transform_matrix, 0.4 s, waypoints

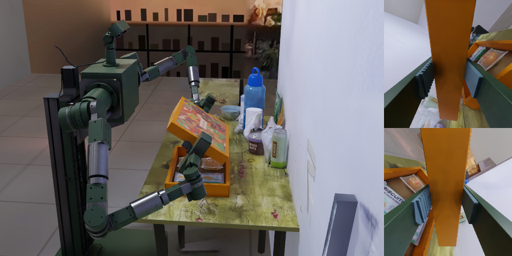R 374 -195 194, -2 100 -4, 53 4 85, 39. L 366 180 182, 7 -99 11, -52 -13 -84, 39. Camera 516 -1777 835, -10 93 -34, 99 10 0
right matrix: -0.850 0.527 -0.018 0.374 0.005 0.041 0.999 -0.195 0.527 0.849 -0.038 0.194; gripper: 0.039
left matrix: -0.849 -0.523 0.073 0.366 -0.007 -0.128 -0.992 0.180 0.528 -0.843 0.105 0.182; gripper: 0.039

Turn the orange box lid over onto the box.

right matrix: -0.996 0.082 -0.033 0.379 -0.032 0.013 0.999 -0.234 0.083 0.997 -0.010 0.167; gripper: 0.000
left matrix: -0.996 -0.079 0.043 0.365 -0.036 -0.092 -0.995 0.140 0.082 -0.993 0.089 0.165; gripper: 0.000
